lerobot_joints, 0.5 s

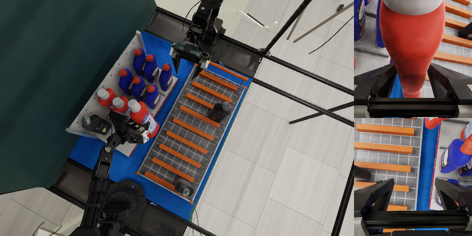R joints 5 -31 22 0 62 0, -23 -153 314, -4 61 -79, 100 8 1, 62. L joints 24 -20 40 -55 37 49, 60 91 213, -19 -77 -61, -94 -3 34, 41. Camera -139 164 1029, 9 -19 -98, -90 -44 0
{"right_j1.pos": 4.8, "right_j2.pos": -31.4, "right_j3.pos": 21.7, "right_j4.pos": -0.2, "right_j5.pos": 62.2, "right_j6.pos": -0.5, "right_grip.pos": 99, "left_j1.pos": 24.2, "left_j2.pos": -19.6, "left_j3.pos": 40.0, "left_j4.pos": -55.2, "left_j5.pos": 36.7, "left_j6.pos": 49.0, "left_grip.pos": 66}

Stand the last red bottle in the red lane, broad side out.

{"right_j1.pos": 4.8, "right_j2.pos": -31.4, "right_j3.pos": 21.7, "right_j4.pos": -0.2, "right_j5.pos": 62.2, "right_j6.pos": -0.5, "right_grip.pos": 99, "left_j1.pos": 27.6, "left_j2.pos": -17.3, "left_j3.pos": 44.7, "left_j4.pos": -73.7, "left_j5.pos": 30.9, "left_j6.pos": 81.1, "left_grip.pos": 0}
